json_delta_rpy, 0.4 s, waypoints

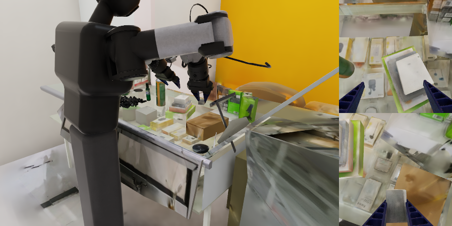R 467 -120 147, 45 21 -87, 43 -90 1, 28. L 483 115 174, 70 7 -71, 10 -100 -1, 90. Camera -399 -875 523, 61 71 -36, 76 -65 0

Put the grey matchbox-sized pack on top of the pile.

{"right": {"position": {"x": -0.1, "y": 0.0, "z": -0.1}, "grip": 0.00}, "left": {"position": {"x": -42.9, "y": 45.3, "z": 37.4}, "rotation": {"roll": -0.2, "pitch": -0.2, "yaw": -20.3}}}
